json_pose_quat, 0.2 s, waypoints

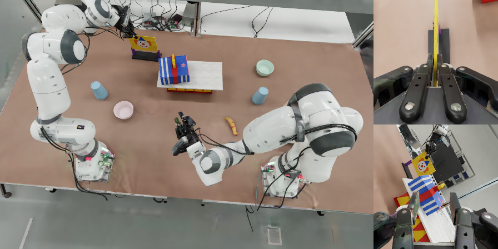R 146 52 279, 86 51 -1, 26 -43 86, 40. L 719 383 197, 10 -55 -83, -99 6 -16, 4. Camera -292 -4 1190, 40 2 -92, 8 -100 2
{"right": {"position": [0.146, 0.052, 0.279], "rotation": [0.177, 0.500, 0.502, 0.682], "gripper": 0.040}, "left": {"position": [0.719, 0.383, 0.197], "rotation": [0.153, 0.638, -0.713, 0.249], "gripper": 0.004}}

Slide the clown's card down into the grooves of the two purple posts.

{"right": {"position": [0.146, 0.053, 0.279], "rotation": [0.177, 0.499, 0.503, 0.683]}, "left": {"position": [0.721, 0.384, 0.190], "rotation": [0.150, 0.641, -0.711, 0.246], "gripper": 0.000}}
